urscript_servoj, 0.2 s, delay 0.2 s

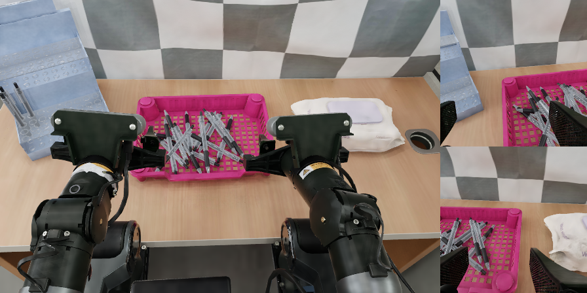R joints 0 14 -5 18 25 -17, 177 -124 135, 89 15 -43, 14 -99 -6, 61. L joints -3 10 -5 -2 21 7, 182 150 155, 94 -3 -35, -6 -100 -6, 90. Camera -192 1 581, 62 -3 -78, -2 -100 2
servoj([0.0008, 0.2442, -0.0837, 0.3171, 0.4443, -0.2988]) # right
rq_move(100) # right
servoj([-0.0507, 0.1708, -0.0930, -0.0373, 0.3747, 0.1195]) # left
rq_move(24) # left

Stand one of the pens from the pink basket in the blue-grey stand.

servoj([-0.4503, 1.0857, -0.5420, 0.6704, 0.8845, -0.7690]) # right
rq_move(103) # right
servoj([-0.3609, 0.9262, -0.5759, 0.0489, 0.7140, -0.0950]) # left
rq_move(25) # left
